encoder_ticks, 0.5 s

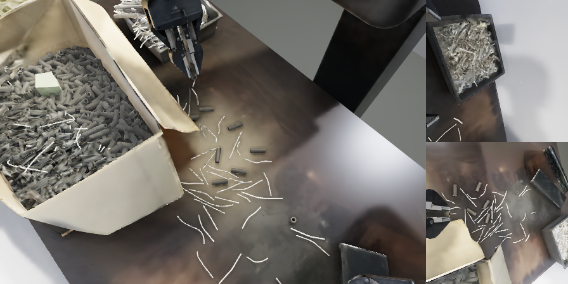R joints 18 -40 24 -152 27 68 66, 241 -122 183, 14 53 -84, 96 -29 -2, 9. L joints 31 11 21 -130 0 42 -34, 359 335 142, 79 -22 -58, -28 -96 -2, 107. Camera 458 180 620, -31 -34 -89, -75 67 0
2250,1589,2326,319,2358,2817,2795,9,2404,2171,2281,572,2046,2520,1661,107

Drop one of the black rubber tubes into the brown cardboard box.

2110,1611,2245,400,2287,2800,2884,0,2404,2171,2281,572,2046,2520,1661,107
